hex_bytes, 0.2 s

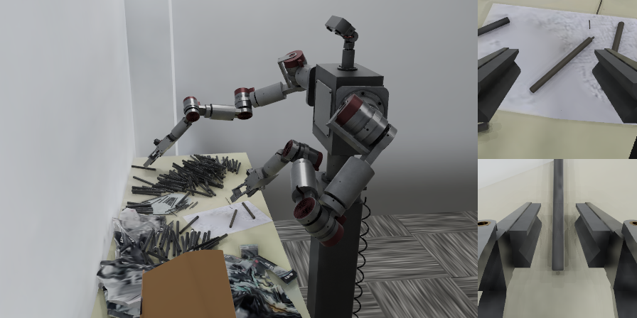R -427 823 2198, -64 73 23, 34 1 94, 28. L 8 735 1620, -43 71 56, 80 0 60, 58. Camera 856, 0 34 94, 100 0 0

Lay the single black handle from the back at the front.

7EE7F380C800800800AAF800800800800800800478
